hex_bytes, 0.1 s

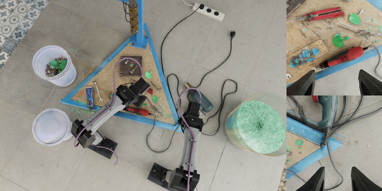R 247 1127 137, 15 99 9, 68 -4 -73, 32. L -33 1067 278, 15 96 23, 78 4 -63, 54. Camera 1291, 0 97 26, 100 0 0

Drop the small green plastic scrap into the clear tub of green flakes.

7DE77B8528077CD7BDA647F17707968178247A9560
